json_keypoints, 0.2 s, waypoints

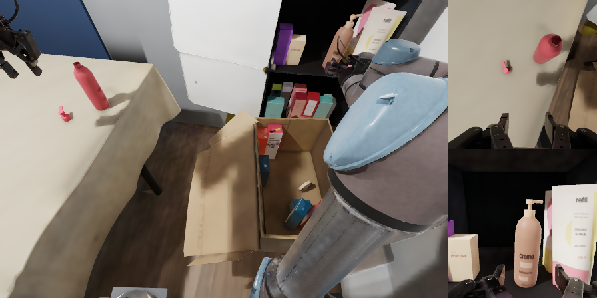R 769 -419 104, 97 -15 -17, -16 -99 0, 71. L 521 507 244, -3 2 -100, 16 -99 -2, 53. Camera 72 -12 559, 57 3 -82, 2 -100 -2
{"right": {"points": [652.6, -400.9, 125.0, 776.4, -374.5, 104.0, 762.2, -464.3, 104.1]}, "left": {"points": [524.7, 504.6, 363.7, 526.9, 470.6, 243.0, 515.5, 542.4, 244.5]}}

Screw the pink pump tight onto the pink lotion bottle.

{"right": {"points": [653.2, -401.0, 124.9, 777.0, -374.6, 103.8, 762.8, -464.4, 103.9]}, "left": {"points": [570.6, 553.2, 256.6, 584.6, 521.0, 136.3, 554.7, 586.8, 136.9]}}
